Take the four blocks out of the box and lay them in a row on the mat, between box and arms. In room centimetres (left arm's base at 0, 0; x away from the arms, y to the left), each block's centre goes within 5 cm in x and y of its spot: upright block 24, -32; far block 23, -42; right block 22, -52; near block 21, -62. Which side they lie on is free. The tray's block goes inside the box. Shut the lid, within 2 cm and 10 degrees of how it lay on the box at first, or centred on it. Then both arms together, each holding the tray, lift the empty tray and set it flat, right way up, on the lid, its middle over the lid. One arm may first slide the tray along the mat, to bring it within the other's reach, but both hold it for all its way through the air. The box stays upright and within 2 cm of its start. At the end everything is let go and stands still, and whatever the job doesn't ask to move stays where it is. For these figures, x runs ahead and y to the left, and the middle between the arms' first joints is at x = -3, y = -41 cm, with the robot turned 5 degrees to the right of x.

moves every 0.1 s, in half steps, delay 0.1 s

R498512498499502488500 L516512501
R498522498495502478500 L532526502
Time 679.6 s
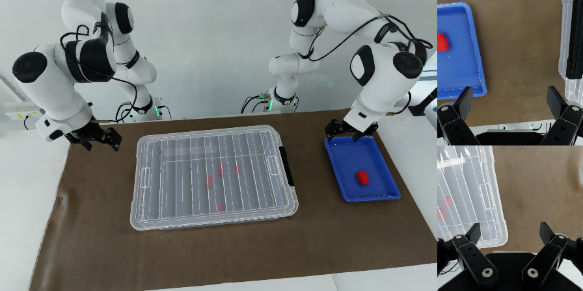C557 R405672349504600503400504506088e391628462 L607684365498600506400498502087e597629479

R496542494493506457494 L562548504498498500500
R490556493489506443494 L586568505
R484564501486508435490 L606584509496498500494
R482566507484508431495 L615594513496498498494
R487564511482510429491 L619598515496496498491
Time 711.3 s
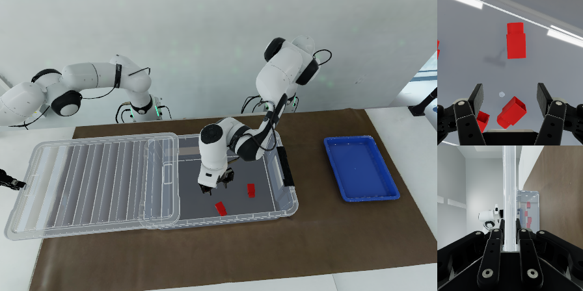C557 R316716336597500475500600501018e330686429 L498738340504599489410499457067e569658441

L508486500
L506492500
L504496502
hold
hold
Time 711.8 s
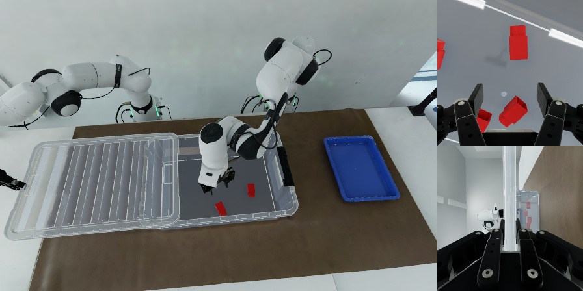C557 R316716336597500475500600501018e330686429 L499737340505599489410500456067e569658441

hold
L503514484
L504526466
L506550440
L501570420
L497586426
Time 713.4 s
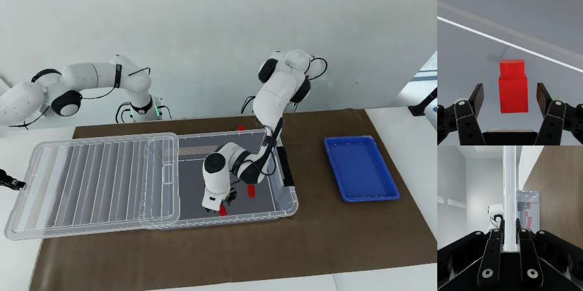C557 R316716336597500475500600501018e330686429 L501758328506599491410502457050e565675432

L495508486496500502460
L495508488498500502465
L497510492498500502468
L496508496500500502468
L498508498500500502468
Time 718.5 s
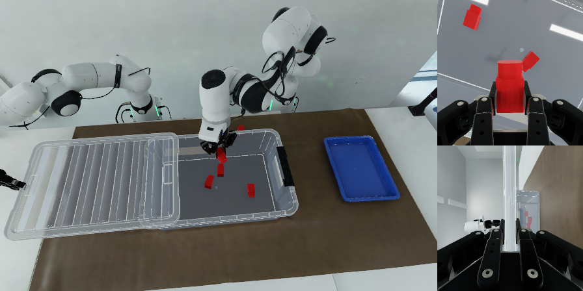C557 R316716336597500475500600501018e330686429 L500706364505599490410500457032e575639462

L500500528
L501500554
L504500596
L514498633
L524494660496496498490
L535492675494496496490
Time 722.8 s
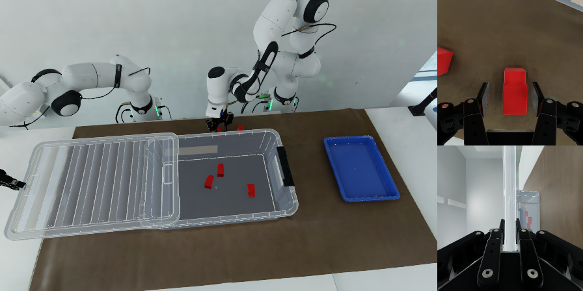C557 R316716336597500475500600501018e330686429 L501750425506599487410499456054e581628497

L495334512508510500500
L495334514510512503500
L491338515512514503500
L489358487514518505500
L485376457518524505500
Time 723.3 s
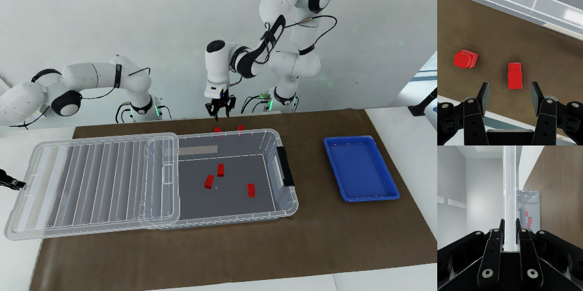C557 R316716336597500475500600501018e330686429 L503719424507598484408500460054e586628509

L483422415520528507506
L481462383524530505506
L477496358526532506509
L474518342526534504500
L470528334524534501507
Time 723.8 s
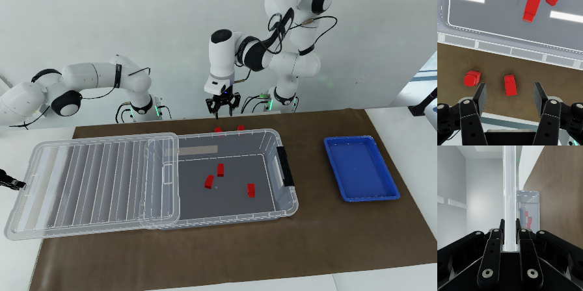C557 R316716336597500475500600501018e330686429 L504706405502599487403499475062e585628500

L470532334524536501500
L472570368522534501505
L474606402520534501500
L477640452518528499500
L477654489514524501500
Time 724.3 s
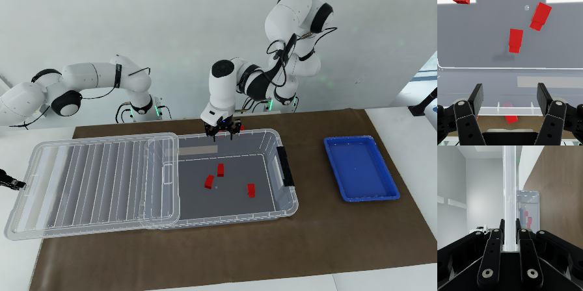C557 R316716336597500475500600501018e330686429 L502717383501600495400500493067e580631478

L482634505510520501500
L485614513508518500500
L489574511506514500500
L492544505506510500500
L492528500504508500500
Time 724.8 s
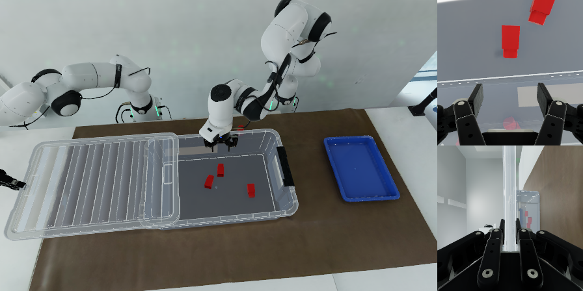C557 R316716336597500475500600501018e330686429 L501734385500600498400500499067e578634472

L492522498504506500500
L492522498504506500500
L492522498504506500500
L492522498504506500500
L492518496
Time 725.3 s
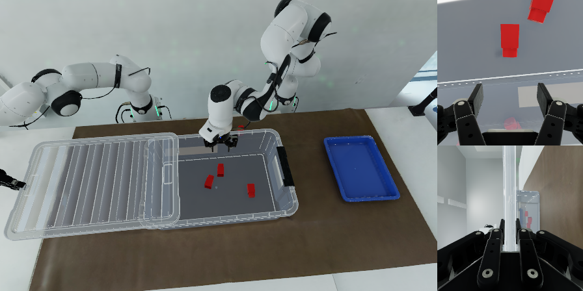C557 R316716336597500475500600501018e330686429 L501735385500600499400500502067e578634471

L494512494
L496504494
L496496494
L498494496
L498494498
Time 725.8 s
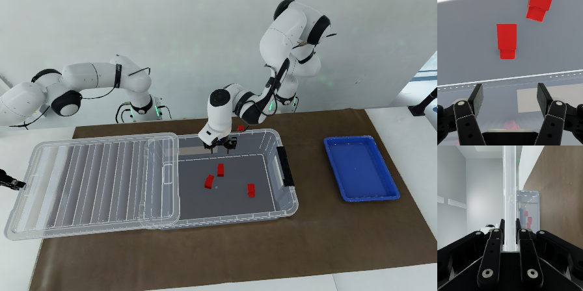C557 R316716336597500475500600501018e330686429 L500737385500600500400500503067e577635469

hold
hold
L504500502
L504500502
L504500504
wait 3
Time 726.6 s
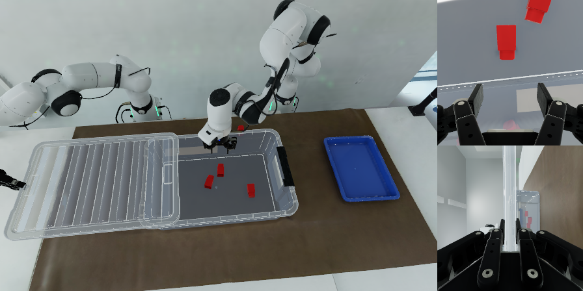C557 R316716336597500475500600501018e330686429 L500736385500600500400500503067e577635468

hold
L501512484
L502526466
L501550444
L499570426
L492584433
L489590449
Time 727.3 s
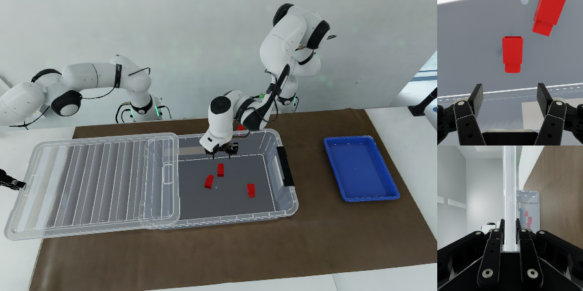C557 R316716336597500475500600501018e330686429 L502744377501600500400501502067e576638463

L486582469
L487570483
L489554489
L491542491
L495526492
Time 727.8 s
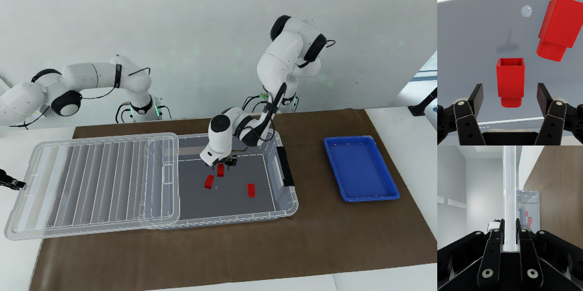C557 R316716336597500475500600501018e330686429 L501758374501600502400501504067e574643455

L496514494
L496506494496496502460
L496502494496496502460
L496502494496496502460
L496502494496496502460
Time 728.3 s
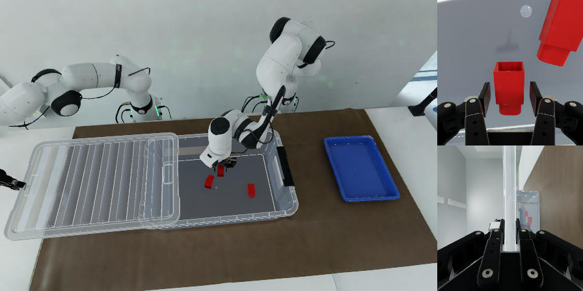C557 R316716336597500475500600501018e330686429 L501759374501600502400501504035e573644454

L498502496498496502465
L498502500498498500468
L500504502498498500468
L500502502500500500468
hold
